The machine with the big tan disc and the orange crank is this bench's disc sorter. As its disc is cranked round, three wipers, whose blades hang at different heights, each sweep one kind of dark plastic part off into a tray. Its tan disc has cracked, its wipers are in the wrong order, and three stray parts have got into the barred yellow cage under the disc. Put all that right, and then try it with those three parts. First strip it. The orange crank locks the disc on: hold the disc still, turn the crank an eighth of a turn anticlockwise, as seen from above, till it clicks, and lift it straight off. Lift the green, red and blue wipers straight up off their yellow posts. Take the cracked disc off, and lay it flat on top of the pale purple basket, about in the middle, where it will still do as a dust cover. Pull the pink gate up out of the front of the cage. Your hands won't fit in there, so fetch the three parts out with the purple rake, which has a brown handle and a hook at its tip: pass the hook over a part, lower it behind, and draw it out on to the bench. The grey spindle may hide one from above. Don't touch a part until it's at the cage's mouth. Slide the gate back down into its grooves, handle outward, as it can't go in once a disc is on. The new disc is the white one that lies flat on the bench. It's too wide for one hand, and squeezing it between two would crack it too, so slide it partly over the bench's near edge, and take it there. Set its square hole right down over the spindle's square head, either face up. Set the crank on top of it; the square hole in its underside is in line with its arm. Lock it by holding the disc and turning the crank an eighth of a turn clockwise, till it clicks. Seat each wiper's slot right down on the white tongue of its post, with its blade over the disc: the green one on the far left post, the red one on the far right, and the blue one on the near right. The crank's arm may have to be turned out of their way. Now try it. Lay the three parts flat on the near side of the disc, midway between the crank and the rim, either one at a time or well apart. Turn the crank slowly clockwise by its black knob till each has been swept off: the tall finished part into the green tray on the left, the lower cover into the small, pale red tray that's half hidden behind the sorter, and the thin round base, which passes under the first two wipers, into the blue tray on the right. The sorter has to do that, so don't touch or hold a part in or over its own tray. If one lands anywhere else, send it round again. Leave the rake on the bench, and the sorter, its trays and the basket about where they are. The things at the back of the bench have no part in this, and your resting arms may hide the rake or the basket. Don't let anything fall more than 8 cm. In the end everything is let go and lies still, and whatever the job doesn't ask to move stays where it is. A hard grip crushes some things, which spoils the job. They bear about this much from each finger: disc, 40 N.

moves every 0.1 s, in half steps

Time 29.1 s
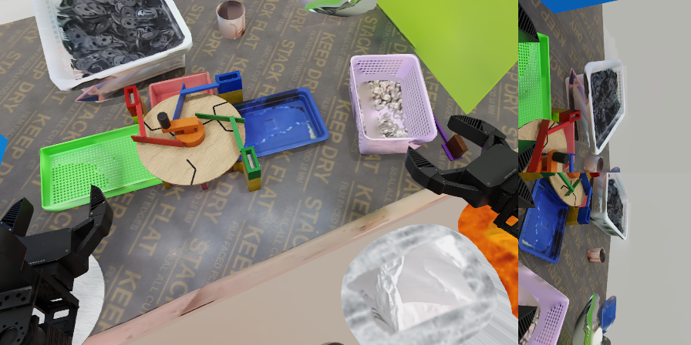C563 R564624336444525579581499558095e599649217 L423627310478526594597500523095e455657195

R477510495496498507460 L516498522497508503460
R455522490492496512460 L530498543494516506460
R420536481489492522460e486496472 L550494568491528510460
R397548474485488529460e485492462 L560494582488534511462e409470574
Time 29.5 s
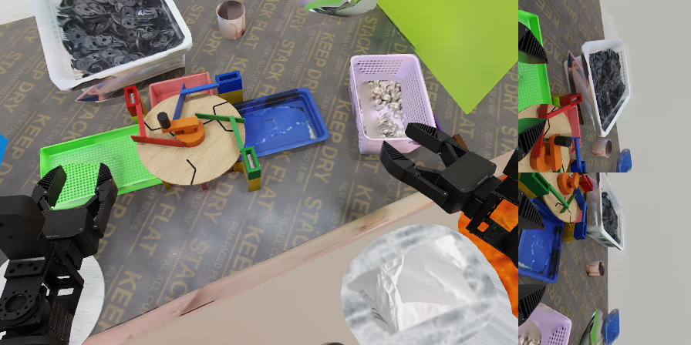C563 R552628334438522575578512561054e596649214 L431627320490531594599506508054e446654203

R392560470480486529463 L560490588489534513478e409458580
R390556471480488531474 L552490586489532515488
R387556472480488531486 L552494573485532514500
R386556470480486531495e497494484 L543494562485532514500
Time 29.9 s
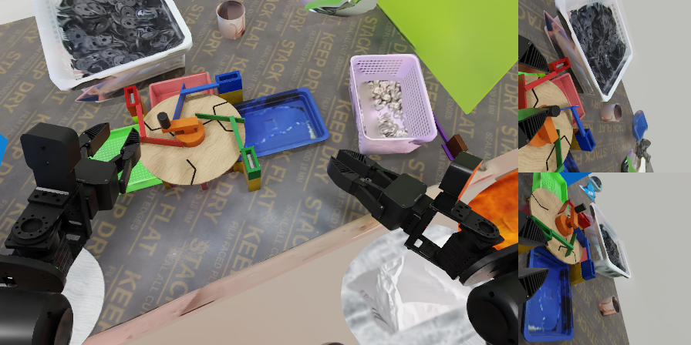C563 R529639328427516567567537564024e590649209 L442626336510540591597515483038e430644218

R386560470480486531500e499496489 L534496551485532514500
R386562468480486531500 L527498542483530514500
R384560467480486531500 L522498536483530514500
R385556472480488531500e489510515 L519496531483530515500e438408543
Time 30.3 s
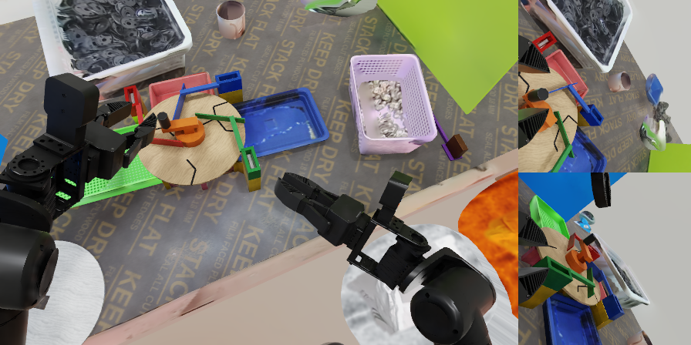C563 R506650322419506558550560563023e587649208 L449626344526553581589520459038e417629229

R400550483475496534500e491512522 L515500526481528515500e444402539
R414548494470500536500 L511498525481528515500
R437538507466508535500 L510500522481528515500
R455528517462514534500e490510524 L507500519483528515500
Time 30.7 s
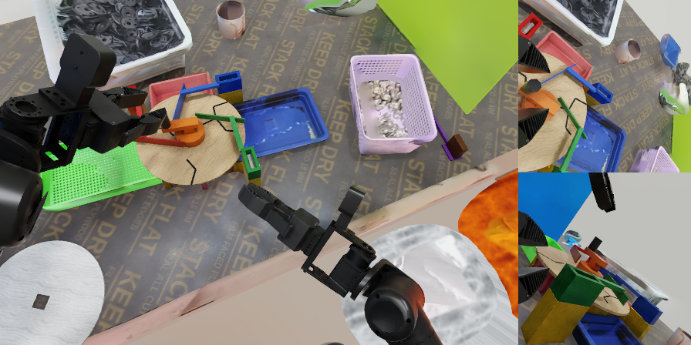C563 R491657323421498561532584545023e583651212 L453627348537566565575520437038e409610237

R466520521464514535500e494510525 L505502516483528515500
R470520522464514533500 L503502516481526515500
R474518523463516530500 L505502516481526515500
R476514524463518532500e488508525 L507500517481528515500
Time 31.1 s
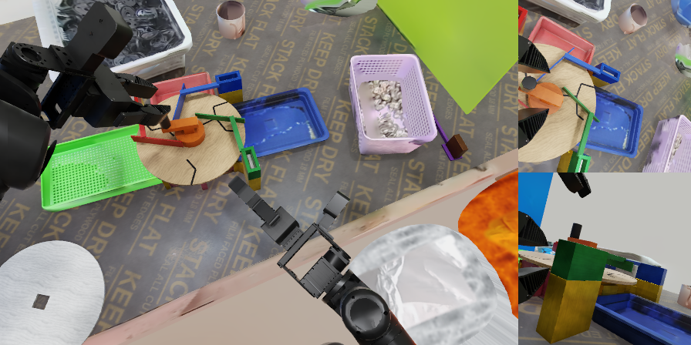C563 R486661329430497572512598516023e580653216 L455627351542578546558516420038e410596245

R478512522468516528500e493508529 L505504516481528515500
R478512516472512523500 L505504516483526515500
R487506508486506512500 L505510516481526515500
R493500502e517504526 L505514516481528515500
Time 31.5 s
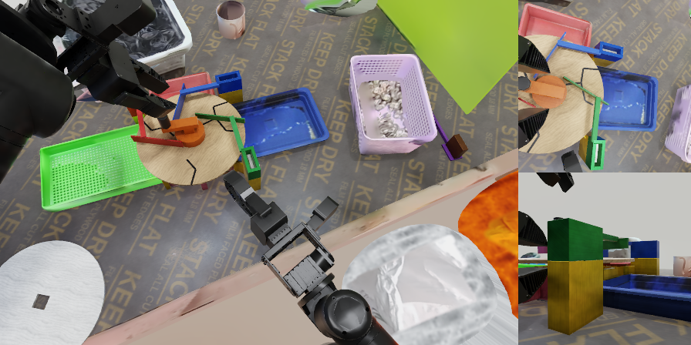C563 R483662332436500577500600500023e578654220 L458629353542587525537508408038e419587255

Re531504533 L503530516481526515500
R494500498 L503544516481524515500
R495502496 L501556511488516511500
Re523502526 L496560505494506505500
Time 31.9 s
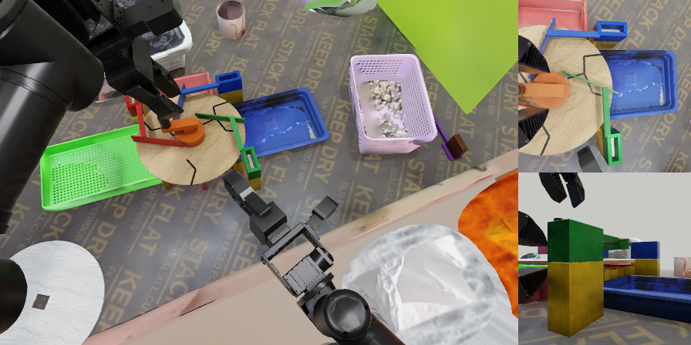C563 R483662332436500577500600500023e581655224 L459638356537592509522501402038e431584264

R502504501e526502529 L494540500
R494500498 L498516499
hold
hold
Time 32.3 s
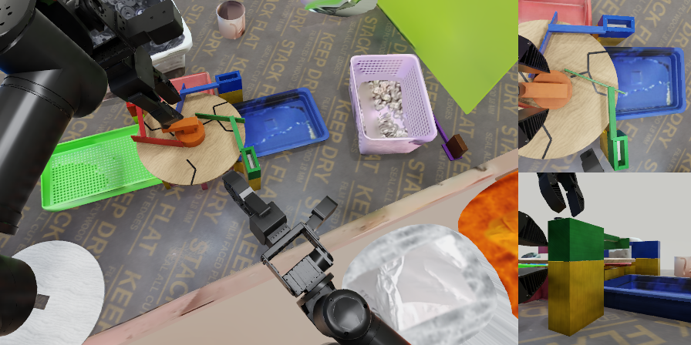C563 R482662332436500577500600500023e584655226 L459641356537593508522500402038e432586264

hold
hold
hold
hold
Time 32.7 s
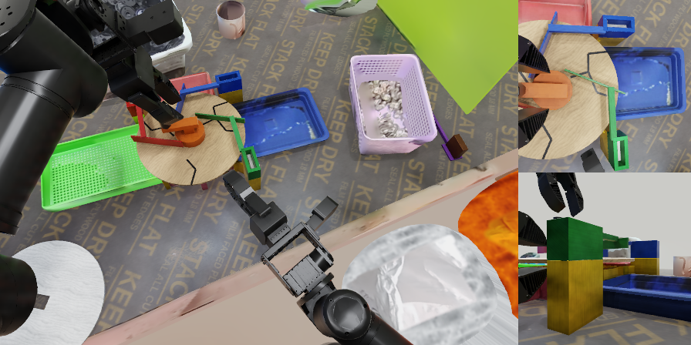C563 R483663332436500577500600500023e584655227 L459641356537593508522500402038e433586265

hold
hold
R494504505 L514524502
R489506507 L526550504499502502500
R488504511e504504535 L525562500
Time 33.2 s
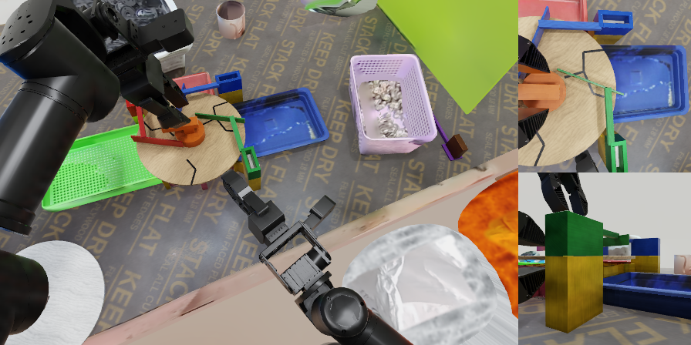C563 R482664333436500577500600500023e583655229 L462647357536593508521500402038e434588265

R488504513e509502543 L515556499
R481500515 L503542499
R477498518 L501532498
R480498523e493502542 L501516498500500500461
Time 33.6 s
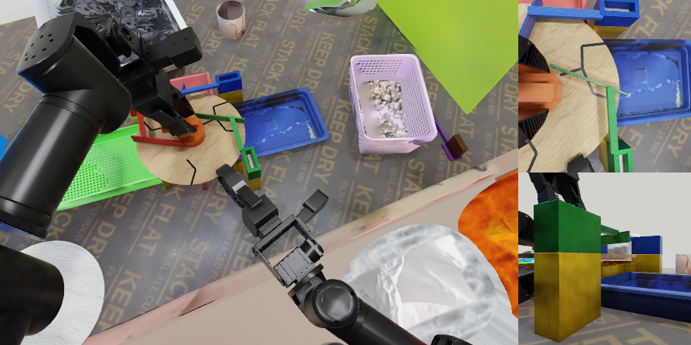C563 R479664336436500577500600500023e583656235 L463654357536593508521500402038e436592266

R480498523e497500549 L501508498500500500461
R488496513502500501477 L501502498500500500472
R494498500500500500477 L498502499500500500480
R499500497500500500485e508498515 L498502499500500500480
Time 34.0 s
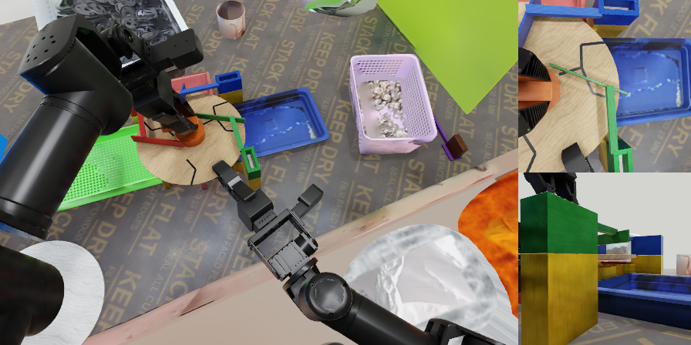C563 R476664339437500577500600500005e583656241 L463654357536593508521500402020e436592266

R499500497500500500495e508498515 L498504499498500499480
R498500499500498500495
R498500499500500500495
hold
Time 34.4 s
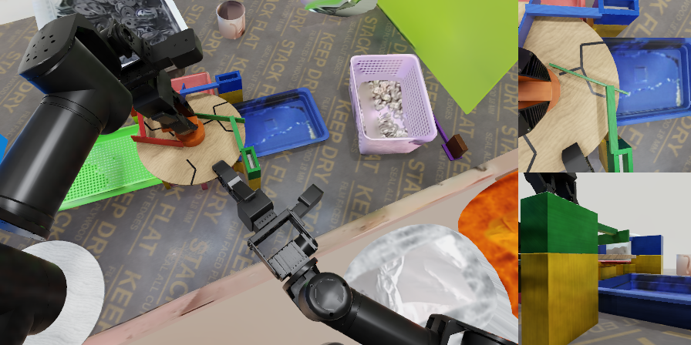C563 R476664339437500577500600500005e583656242 L463654357536593507520500402020e437592266

hold
hold
hold
L498502499500484500490
L497502501500468500490
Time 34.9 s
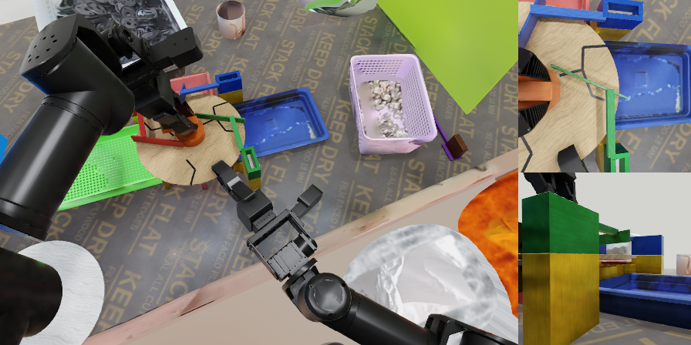C563 R476664339437500577500600500005e583656242 L463654357536593510529500404020e435592265

L497502501500462500490
L497502501500460500490
L497502501502460501490
L498502499502460501490
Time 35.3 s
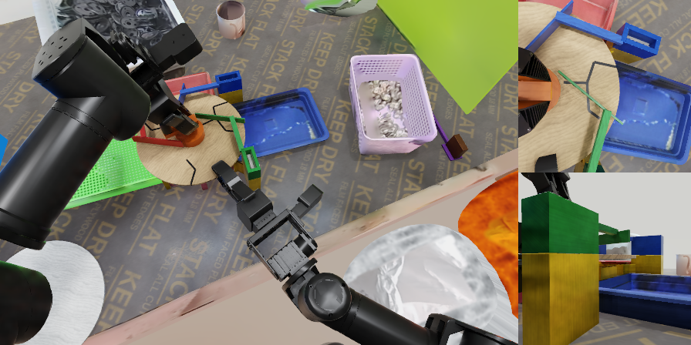C563 R476664339437500577500600500005e583656242 L463654357531593521556500417020e432594264

L499502502501458498490
L499502502501458498490
L499502502500462500490
L499504502500464500490
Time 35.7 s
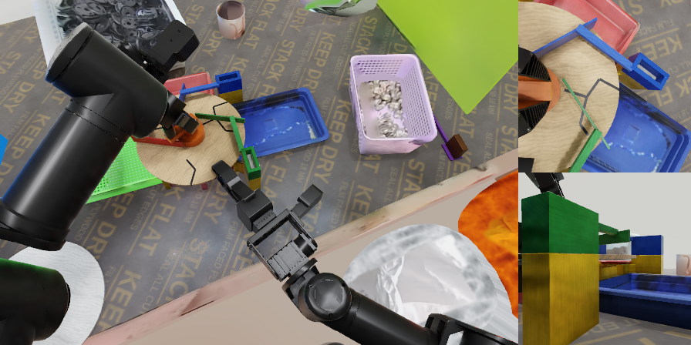C563 R476664339437500577500600500005e583656242 L463654358523593529578500437020e435597264

L500504500500478500490
hold
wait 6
L498498499
L499492497500498500490
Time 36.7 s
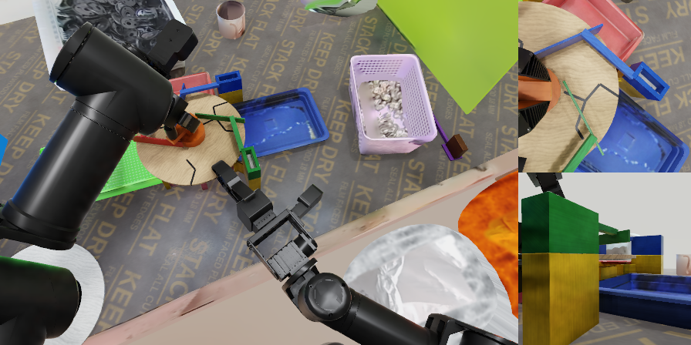C563 R476664339437500577500600500005e583656242 L463654358521593530581500442020e437599265

L499490497500494500490
L500490500501490498490
L500490500501488498490
L499490502501488498490
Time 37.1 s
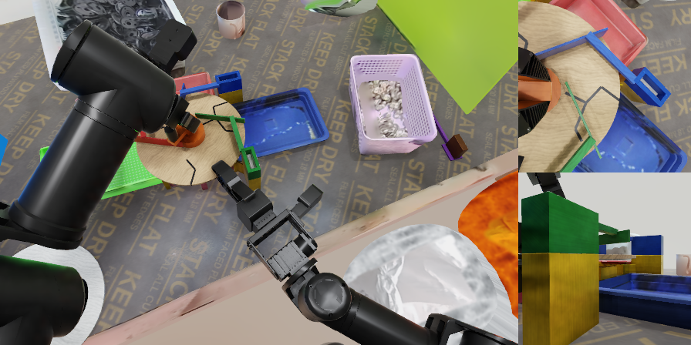C563 R476664339437500577500600500005e583656243 L462654357519593532585500447020e438599265

L499484502501496498490e495478503
L499478502501506498490e485466501
L499482502500508500490
L499492502
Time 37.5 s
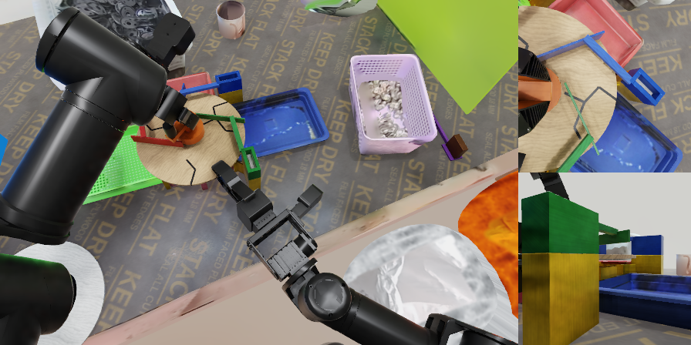C563 R476664339437500577500600500005e583656243 L462652357520593531584500446020e436595265

hold
L502496501
L502496501
hold
hold
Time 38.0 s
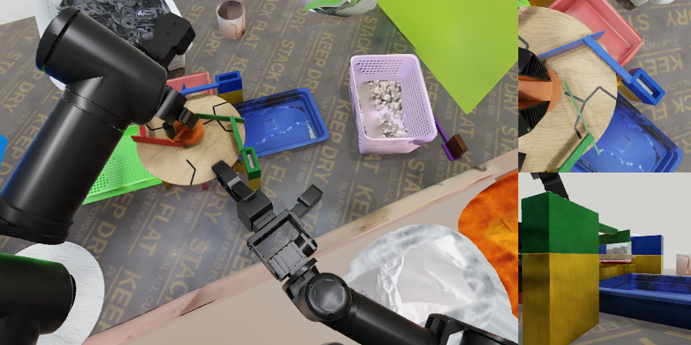C563 R476664339437500577500600500005e583656243 L462651357520593531584500446020e436595265

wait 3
R500500500500500500518 L500492500
R500498500500500500518 L500484500
R516498482500500500515 L499460497500498500490
R530494464500500500506e545492491 L498440493
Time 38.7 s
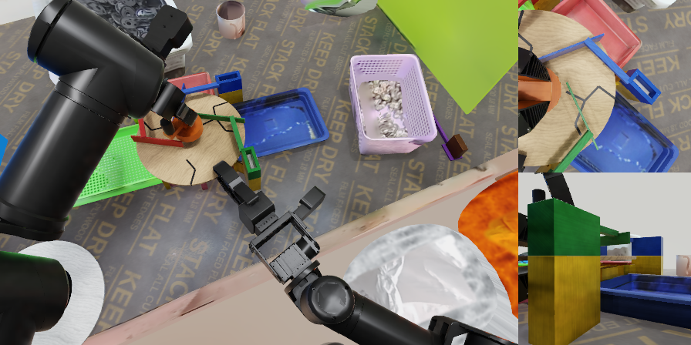C563 R477663337437500577500600500021e585655242 L462648357520593531584499446020e436593265

R531486462500500500540e549490492 L493448464502484501490
R524472466500498500540 L485470434502472501490
R514438481500500500540 L452482394499456502490e399484441
R506410495499500502525 L432476363499444502490e368502408
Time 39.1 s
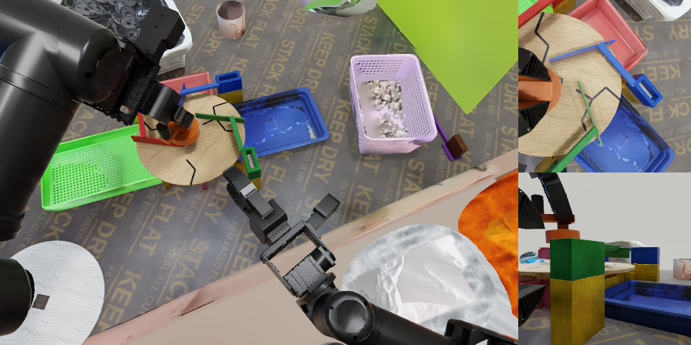C563 R482656331436502577501600499064e593654241 L461644351518593534589499455020e428587262

R499380502503500505514 L415472364499444502490e363504396
R501372503503502503506 L395472368497444501490e366502388
R501376517502498492500 L364486360496440501490e363508370
R499384529504496482500 L344506358493438502490e370516356
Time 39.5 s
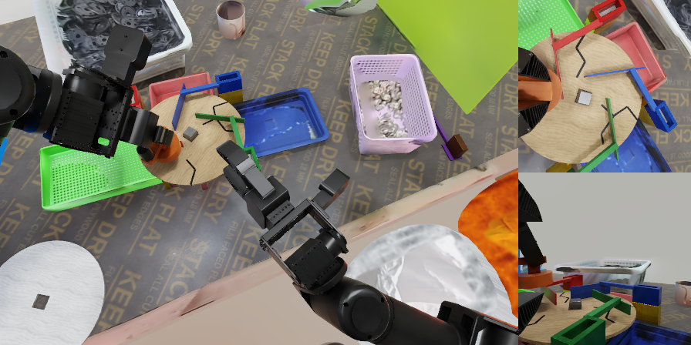C563 R482634332435506576507600498074e592653248 L449642339510591540597500475020e413588249

R504406554508494469500 L347548355491440501490e383534345
R500434567507490458500 L377582366491450501490e414544353
R503456570509492459500 L425592394494464500490
R503470564510492463500e494464586 L448584412498470499490
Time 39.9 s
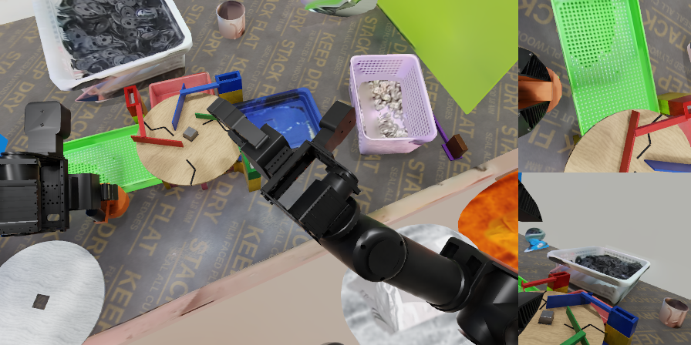C563 R481624344434523571536593503074e591647269 L425655315496592538599500511020e397595223

R501490551506494468500e493470563 L454574433497476501490
R504488545506496475500 L471564451498484499490
R500498552505494466500 L493544477500494500490
R501500570506492456500 L500532487
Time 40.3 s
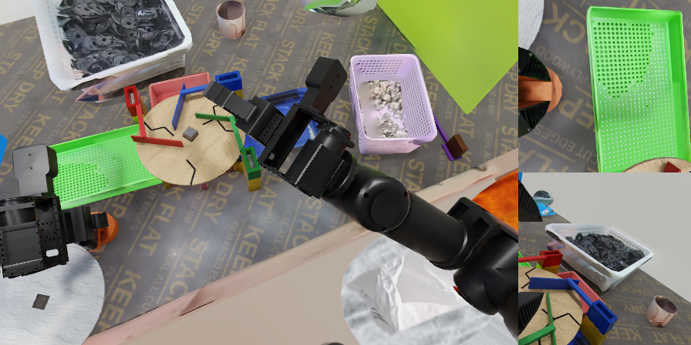C563 R481625353438538568558581508074e590639282 L419666307492593537598500521020e394598212

R500502578507490452500 L508524496
R500508578505490451500 L505524497
R501518576505492451500e462436566 L505514497
R501522576507492452500e457438558 L503508497
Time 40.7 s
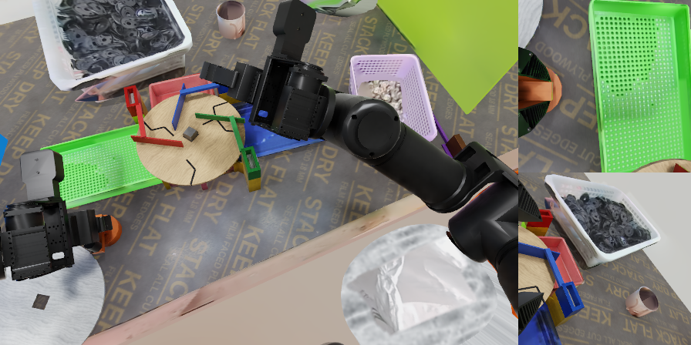C563 R481629368450557566583554517074e584625297 L420669307492593537598500521020e394599212

R496532572505490451500 L503504499
R498538573503490451500 L503504499
R498542571503490451500 L503504499
R500544573503490451500 L503504499
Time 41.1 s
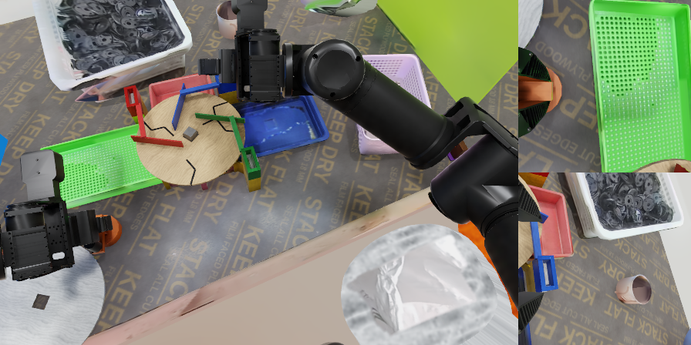C563 R481637381466569564594524524074e574613306 L420669307492593537598500521020e394599212

R501538563503492457500
R502530553505494466500
R499516529502498482500
R501502511
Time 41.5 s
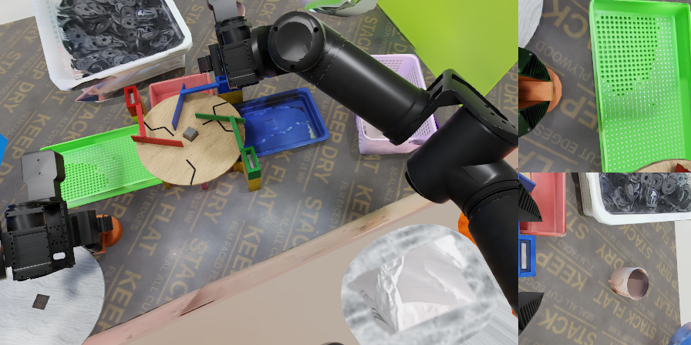C563 R481644391481574564596500529074e562602309 L420670307492593537598500521020e394599212

hold
hold
hold
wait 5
R494526513 L500500500498500499518
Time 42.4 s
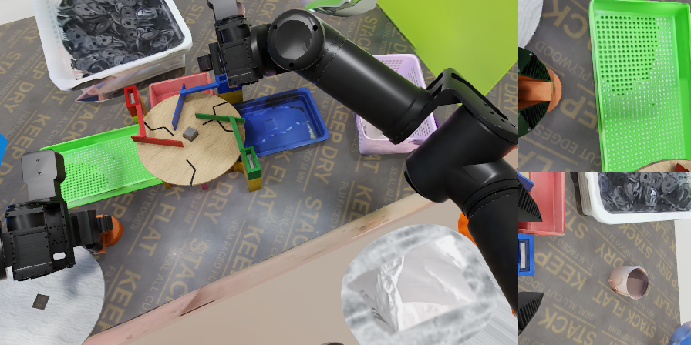C563 R481644391481574564596500529074e561602309 L420670307492593537598500521020e394599212

R487552527 L500500500498500499518
R493562523 L500474500500500500516
R499556516 L497448503502498501507
R502544507 L501446538506498500509
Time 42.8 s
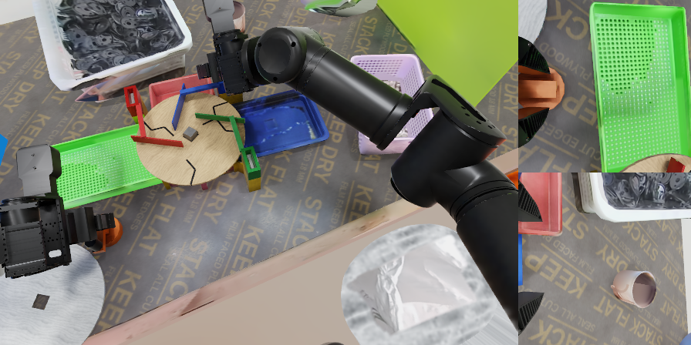C563 R478655396480574564596501529074e556602308 L420665308492593536598500521037e395598214

R504534499 L504456566508498501508
R502516501500498500460 L513460598511496504506
R500506500500498500460 L512460619513496504500
R504502501501500498460 L516462627514496502500
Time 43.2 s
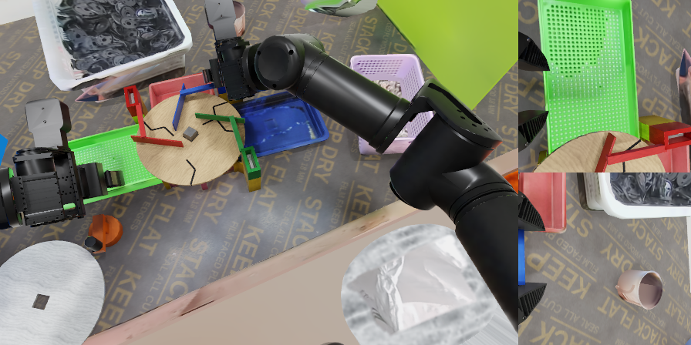C563 R478658396480574564596500530056e556603308 L423657328489589544597500523043e400598228

R501502498500500500460 L513462626514494502500
R501502498500500500460 L514464626514494502500e558500590
R500502500500500500460 L514462626514494502500e564496590
L518462623514494502500
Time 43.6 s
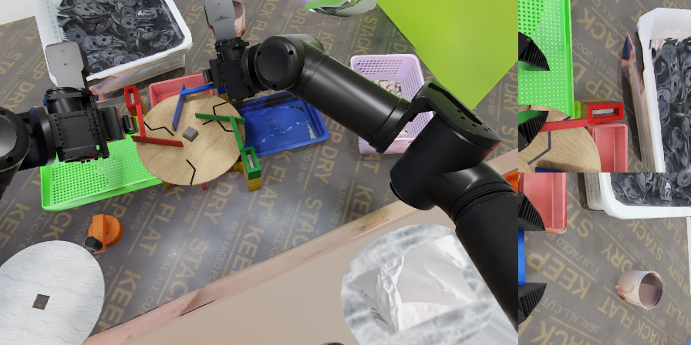C563 R478658396480574564595500530056e556604308 L427652351486585551597500526043e410598245

L514460622514494502500
L511468596510496501500
L505476571508496502500
Re505490504 L495486536
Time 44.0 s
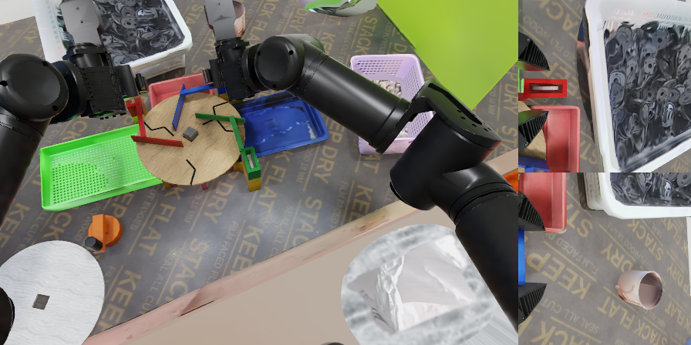C563 R478658396480574564596500529056e556603308 L430646373483580558596500528043e424592258

Re505490504 L497494510
L494498500
L496498501
L496498501
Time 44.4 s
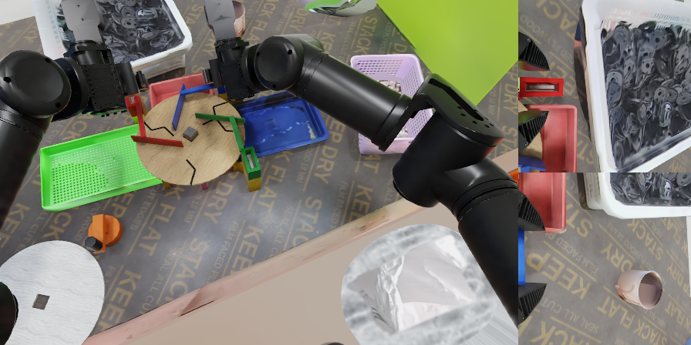C563 R478658396480574564596500530056e556602308 L430646373483580558596500529043e425592259

L496496499
hold
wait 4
R499486502
R499472504
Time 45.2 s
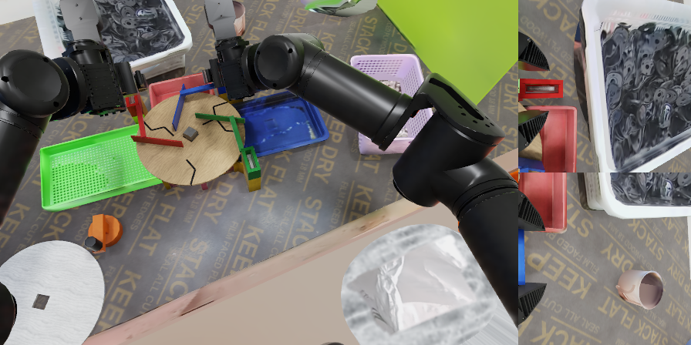C563 R479657396480575563595500530056e557602308 L429645373483580558596500529043e425592259

R499446504 L496524513
R497428503 L490548526
R509432497 L490560520
R525442489504504501490 L490556512
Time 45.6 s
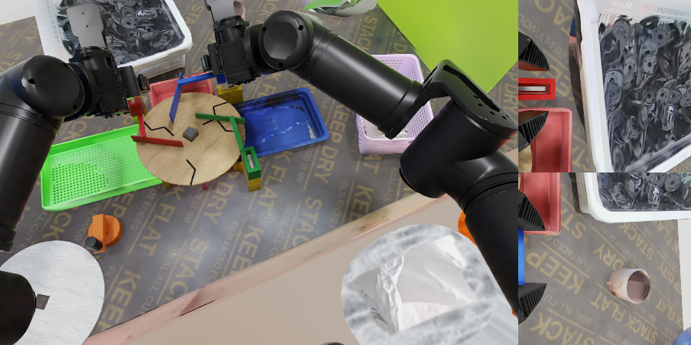C563 R480647395481575564596499529056e560599310 L428653378483579558596499529043e429593262

R557456472502508501490 L494546505
R574464452501508503490 L499538497
R592470447501508503490 L499522497498498499460
R593472439501508503490 L501512498498498499460
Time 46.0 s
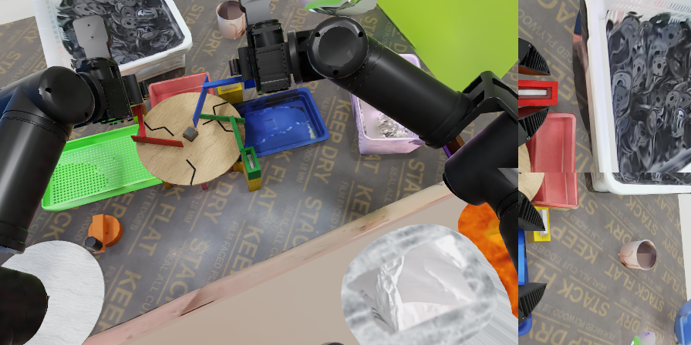C563 R498641385486575564598499522056e579605309 L427658378483580558596500529030e431594263

R597476440503510503490 L502504501500500500466
R595480438503510503490 L498504499499500502474
R598486437502510501490 L498504499499500502474
R597490439502510501490 L498504499500500500474
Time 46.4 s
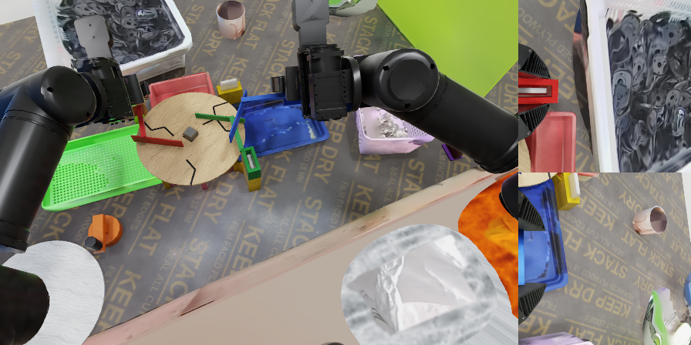C563 R519640372491575566599500514056e600609302 L428658378483580558596500529026e431594263

R599492439502510501490 L499504497
R602492438502510501490
R602498438502510501490e606458443
R600508437503510499490e604442437
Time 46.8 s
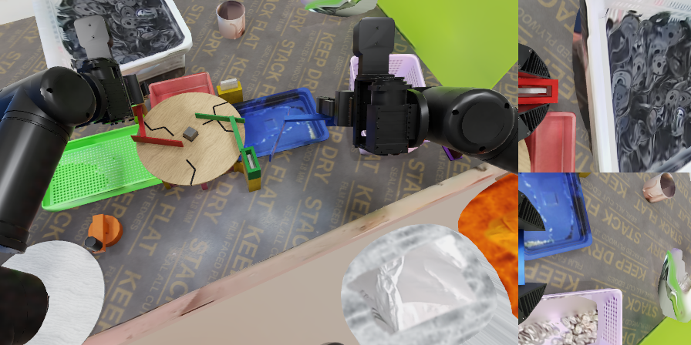C563 R540640359496575566600501505056e621604291 L427658378483580558596500529026e431594263

R597528440503510499490
R590546441501508498490
R585562445501508498490
R577572449501508498490
